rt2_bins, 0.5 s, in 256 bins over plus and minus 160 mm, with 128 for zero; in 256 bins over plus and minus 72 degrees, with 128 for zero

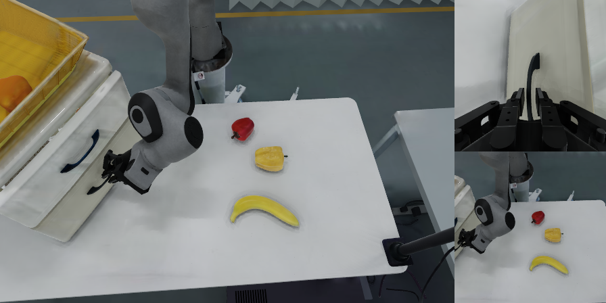R 574 -283 101, -2 -77 -63, -38 -58 72, 17. Camera 931 7 862, -47 5 -88, 9 100 1

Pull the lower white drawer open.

0 128 128 131 128 128 128 254
